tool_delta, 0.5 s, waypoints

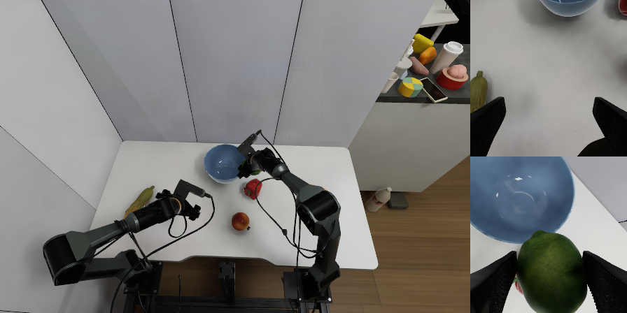R 58 917 590, -17 87 45, 74 -19 64, 69. L -195 895 406, 5 87 48, 90 17 -40, 97. Camera 1091, 0 82 57, 100 0 0

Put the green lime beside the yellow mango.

R408670510463495559494 L576603572504515500501
